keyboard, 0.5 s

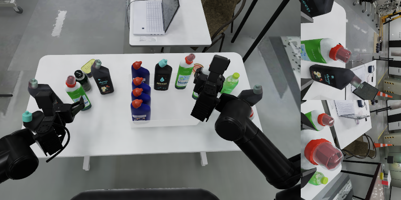R 242 566 421, 35 42 84, 92 0 -38, 65. L -310 648 354, -4 43 90, 100 -1 5, 97. Camera 851, 2 88 47, 100 -2 0

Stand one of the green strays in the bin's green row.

R> a44 f7 w21 q10 x41 L> x1
